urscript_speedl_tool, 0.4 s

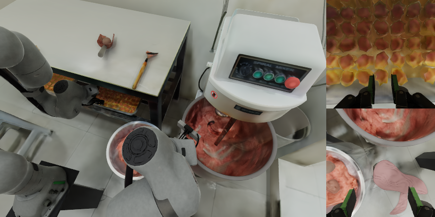R 45 591 142, 26 95 16, 73 -8 -68, 88. L -413 855 570, 12 92 37, 96 -1 -29, 31. Camera 1353, 0 85 52, 100 0 0

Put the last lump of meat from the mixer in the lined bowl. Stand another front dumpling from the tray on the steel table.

speedl(in_tool([0.000, 0.000, 0.000, 0.00, 0.00, 0.00]), a=5) # right
rq_move(0) # right
speedl(in_tool([0.001, 0.000, 0.021, 0.00, 0.00, 0.00]), a=5) # left
rq_move(163) # left
